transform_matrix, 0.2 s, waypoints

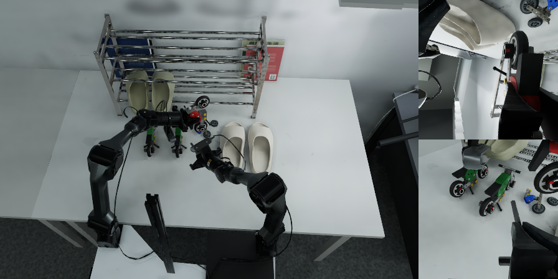R 321 -22 105, 65 48 -58, 60 -80 1, 8. L 441 -3 180, 34 -86 -39, 88 43 -19, 23. Camera -349 -123 1351, 51 4 -86, 6 -100 -1
right matrix: 0.455 0.603 0.655 0.321 0.359 -0.798 0.485 -0.022 0.815 0.014 -0.580 0.105; gripper: 0.008
left matrix: -0.325 0.884 0.335 0.441 0.278 0.428 -0.860 -0.003 -0.904 -0.186 -0.385 0.180; gripper: 0.023

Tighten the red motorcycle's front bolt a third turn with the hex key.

right matrix: 0.426 0.656 0.623 0.323 0.517 -0.741 0.428 -0.052 0.742 0.140 -0.655 0.125; gripper: 0.000
left matrix: -0.326 0.885 0.333 0.441 0.275 0.426 -0.862 -0.003 -0.904 -0.190 -0.382 0.180; gripper: 0.000
